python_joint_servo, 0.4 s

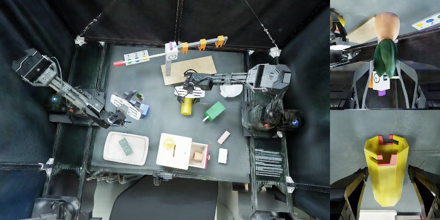R joints -16 19 17 8 54 73, 69 -79 29, -12 0 -99, -3 -100 0, 64. L joints -31 -11 40 57 76 66, 29 161 201, 73 -37 -58, 48 87 4, 30. Camera -275 21 1054, 27 2 -96, 7 -100 0
right.servo_j([-0.271, 0.330, 0.288, 0.141, 0.950, 1.276])
right.gripper.move(0.064)
left.servo_j([-0.543, -0.199, 0.704, 0.990, 1.330, 1.149])
left.gripper.move(0.030)

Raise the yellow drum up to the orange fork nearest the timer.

right.servo_j([-0.271, 0.330, 0.289, 0.141, 0.949, 1.274])
right.gripper.move(0.011)
left.gripper.move(0.000)
